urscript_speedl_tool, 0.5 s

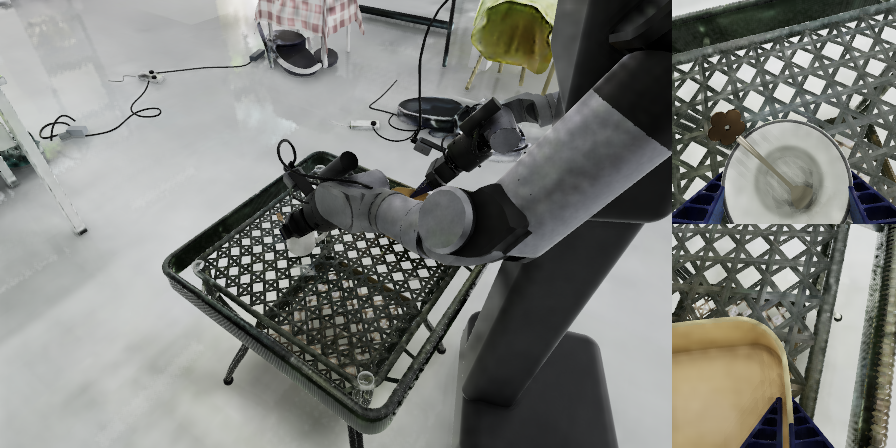R 209 704 857, -65 75 11, 35 17 92, 6. L -89 659 686, -43 73 54, 78 0 62, 75. Camera 734, 0 69 72, 100 0 0

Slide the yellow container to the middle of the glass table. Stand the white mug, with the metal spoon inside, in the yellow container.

speedl(in_tool([0.076, -0.071, 0.041, 0.22, -0.06, -0.25]), a=5) # right
rq_move(255) # right
speedl(in_tool([0.017, 0.000, -0.022, -0.10, -0.01, 0.10]), a=5) # left
rq_move(131) # left
